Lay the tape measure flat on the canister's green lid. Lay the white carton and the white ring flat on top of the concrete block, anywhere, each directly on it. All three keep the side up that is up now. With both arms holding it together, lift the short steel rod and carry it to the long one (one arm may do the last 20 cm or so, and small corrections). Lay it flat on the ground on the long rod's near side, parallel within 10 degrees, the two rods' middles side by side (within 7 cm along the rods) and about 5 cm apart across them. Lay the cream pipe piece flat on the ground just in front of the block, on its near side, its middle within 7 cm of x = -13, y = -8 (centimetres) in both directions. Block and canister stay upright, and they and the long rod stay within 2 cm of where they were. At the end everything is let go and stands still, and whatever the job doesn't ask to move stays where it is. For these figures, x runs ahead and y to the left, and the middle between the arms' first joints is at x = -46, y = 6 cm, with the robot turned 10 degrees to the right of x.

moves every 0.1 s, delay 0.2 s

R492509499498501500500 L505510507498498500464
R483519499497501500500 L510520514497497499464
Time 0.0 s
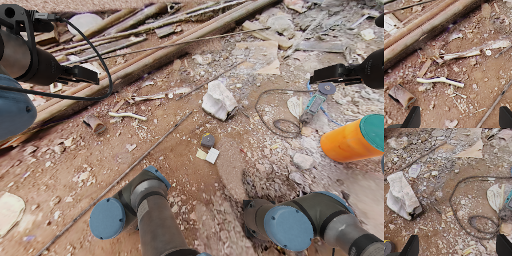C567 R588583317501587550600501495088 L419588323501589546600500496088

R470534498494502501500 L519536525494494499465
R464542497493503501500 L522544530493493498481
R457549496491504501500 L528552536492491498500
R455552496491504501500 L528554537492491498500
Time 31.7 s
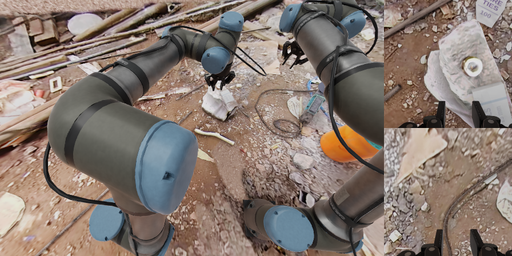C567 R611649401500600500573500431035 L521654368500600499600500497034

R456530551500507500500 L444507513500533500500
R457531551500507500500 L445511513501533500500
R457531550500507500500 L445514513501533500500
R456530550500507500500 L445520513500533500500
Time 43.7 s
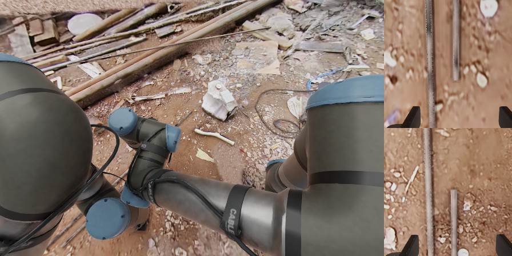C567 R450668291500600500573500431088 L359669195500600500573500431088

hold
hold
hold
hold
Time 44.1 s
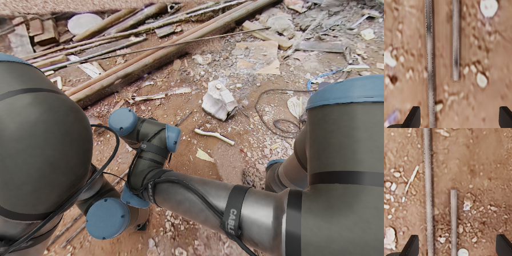C567 R450668291500600500573500431088 L359669195500600500573500431088

hold
hold
hold
hold
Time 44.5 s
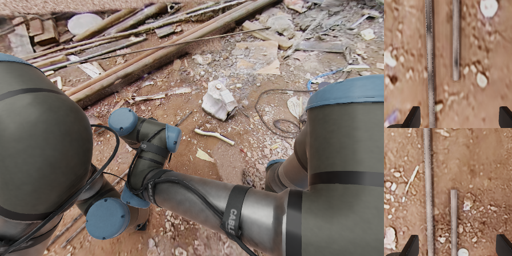C567 R450668291500600500573500431088 L359669195500600500573500431088

done
